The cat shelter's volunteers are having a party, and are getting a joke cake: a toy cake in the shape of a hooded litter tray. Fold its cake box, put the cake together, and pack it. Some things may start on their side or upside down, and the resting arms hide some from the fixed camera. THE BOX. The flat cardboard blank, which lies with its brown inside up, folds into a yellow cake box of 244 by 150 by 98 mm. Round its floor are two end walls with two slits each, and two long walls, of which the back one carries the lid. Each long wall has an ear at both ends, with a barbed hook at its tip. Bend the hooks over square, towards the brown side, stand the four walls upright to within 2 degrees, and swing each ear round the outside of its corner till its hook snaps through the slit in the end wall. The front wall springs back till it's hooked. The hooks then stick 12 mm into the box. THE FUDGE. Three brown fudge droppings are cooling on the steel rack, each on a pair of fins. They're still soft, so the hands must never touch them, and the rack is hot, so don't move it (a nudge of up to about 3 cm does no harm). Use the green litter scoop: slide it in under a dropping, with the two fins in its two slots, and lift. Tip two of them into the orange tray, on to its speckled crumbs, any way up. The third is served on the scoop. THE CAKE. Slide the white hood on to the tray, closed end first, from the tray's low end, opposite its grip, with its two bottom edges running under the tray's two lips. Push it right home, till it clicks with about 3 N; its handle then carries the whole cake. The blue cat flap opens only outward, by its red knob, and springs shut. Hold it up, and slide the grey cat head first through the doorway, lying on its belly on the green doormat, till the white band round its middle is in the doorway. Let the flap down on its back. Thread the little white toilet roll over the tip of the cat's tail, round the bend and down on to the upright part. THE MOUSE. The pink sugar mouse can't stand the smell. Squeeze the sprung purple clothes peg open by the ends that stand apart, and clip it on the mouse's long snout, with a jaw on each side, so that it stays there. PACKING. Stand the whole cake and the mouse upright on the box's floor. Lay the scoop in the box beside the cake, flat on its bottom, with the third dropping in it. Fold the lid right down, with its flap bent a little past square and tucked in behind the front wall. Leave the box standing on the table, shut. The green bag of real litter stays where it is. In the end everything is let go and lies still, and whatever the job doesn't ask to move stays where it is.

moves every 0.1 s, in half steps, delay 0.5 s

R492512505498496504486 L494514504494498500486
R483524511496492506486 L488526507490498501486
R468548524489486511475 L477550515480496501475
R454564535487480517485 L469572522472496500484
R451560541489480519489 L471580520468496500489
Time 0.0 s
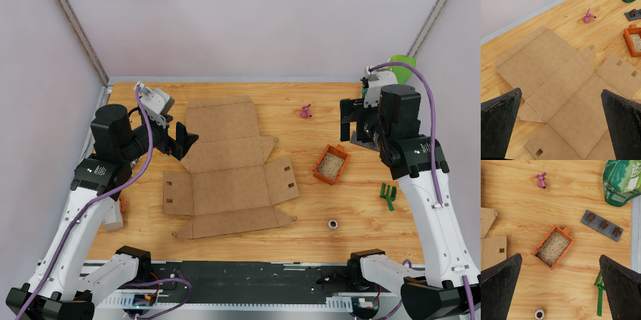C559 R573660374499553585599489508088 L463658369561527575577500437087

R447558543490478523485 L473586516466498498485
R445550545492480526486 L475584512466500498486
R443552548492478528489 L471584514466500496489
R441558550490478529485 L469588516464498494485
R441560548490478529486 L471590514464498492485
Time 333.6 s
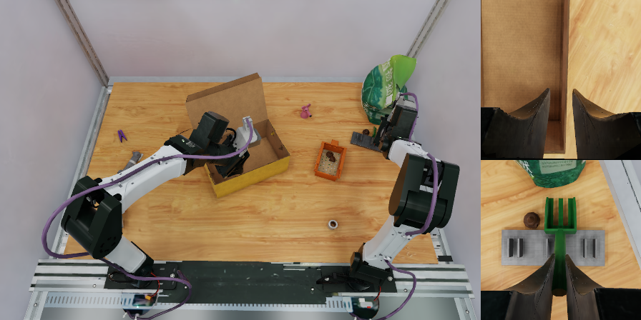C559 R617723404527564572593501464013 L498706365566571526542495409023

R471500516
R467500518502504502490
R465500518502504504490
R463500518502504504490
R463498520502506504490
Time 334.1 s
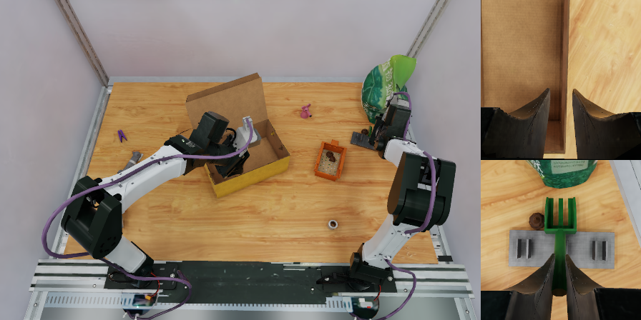C559 R613724405527563573594499466013 L498706365566571526542495409023

R463498520502506504490
R465498518500506504490
R471498516500504504490
R475498514500504504490
R477498513500506504490
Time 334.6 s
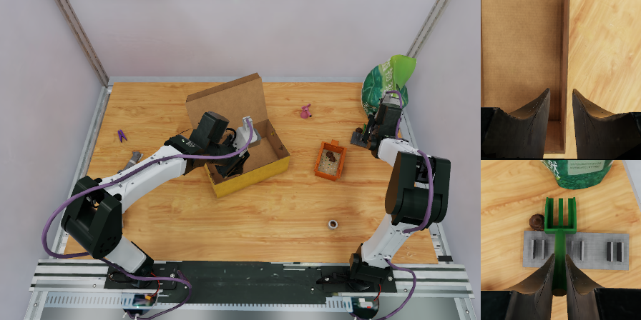C559 R608724408527562573594499466013 L498706365566571526542495409023

R475498512498506504490
R479498513498504504490
R481498511
R483498509498504504490
R486498507498504504490
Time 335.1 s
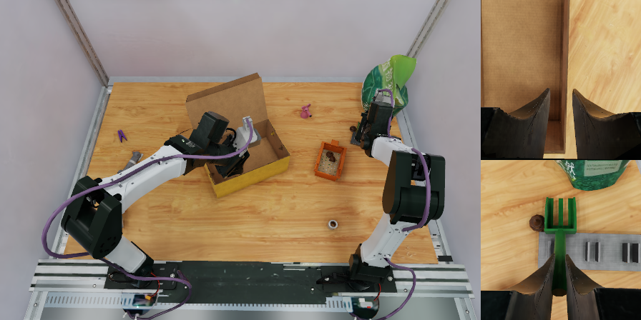C559 R604724409527562574594499466013 L498706365566571526542495409023

R486498507498504504490
R490498505498504504490
R492496505498504504490
R490498505498504504490
R490498505498504504490
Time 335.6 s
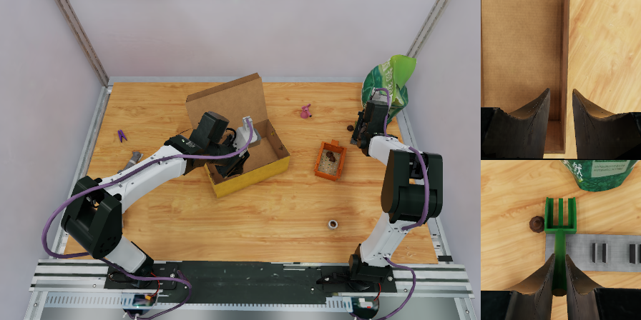C559 R601724411527561574594499466013 L498706365566571526542495409023

R492498505
R492498505
R490498505
R492498505
R490498505
R490498505
R492498505
R492498505
R490498505
R492494503
R492492503
R494482504496504504490
R494472502496504504490
R490460503492504505490
R488450505490504507490
R481444511485504509490
R477444515481504511490
R469458512471502514490
R463478510463502516490
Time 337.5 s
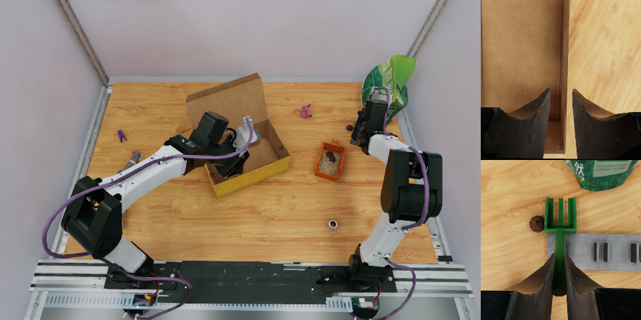C559 R601724411527563572594499466013 L498706365566571526542495409023

R460498501455502519490
R456506493451502521490
R457510487451502521490
R459510485453502519490
R465522476457502517490
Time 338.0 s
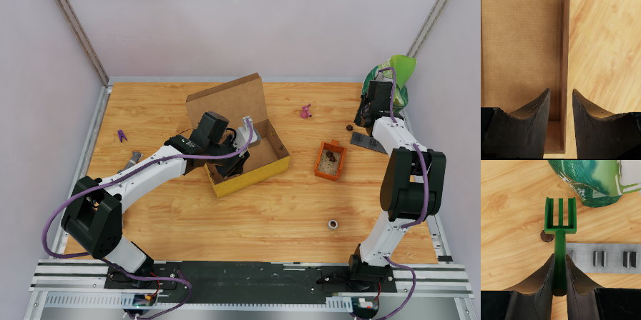C559 R600711418526568569594500465013 L498706365566571526542495409023

R470528470461502514490
R474528464469502512490
R476520466475504508490
R478512473484504507490
R479506479490504507490
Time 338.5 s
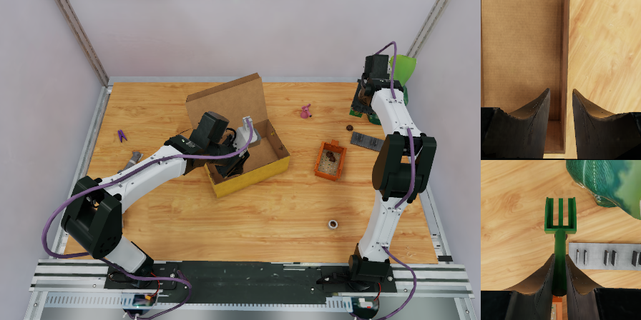C559 R597710423520581555594501465013 L498706365566571526542495409023

R479506481492502505490
R479506481494502506490
R479508481494502506490
R479506481494502504490
R481496487
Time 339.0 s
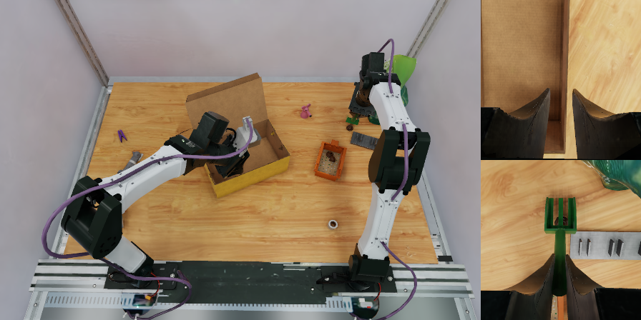C559 R595715420517588544594499465013 L498706365566571526542495409023

R481492491
R483492491
R483490491
R485490491
R485490491
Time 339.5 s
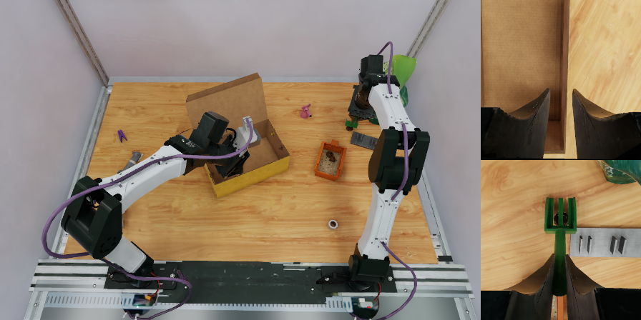C559 R595717419516589542594499465013 L498706365566571526542495409023

R485490491
R485490491
R485490491
R485490491
R485490491
R489492489
R495490490
R499490490
R499490490
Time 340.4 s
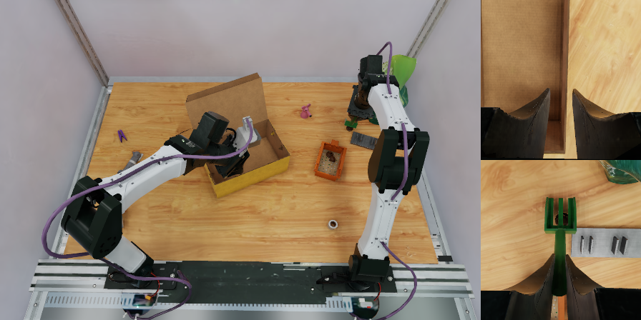C559 R594717419516589542594500465013 L498706365566571526542495409023

R499490490
R499490490
R499490490
R499490490
R499492490
R499492492
R500492498
R500492500
R500492502
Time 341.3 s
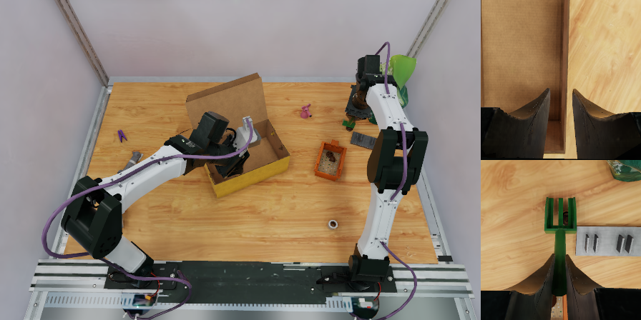C559 R593717419516590542593500464013 L498706365566571526542495409023

R502492502
R502492504
R502492504
R502492504
R502494504
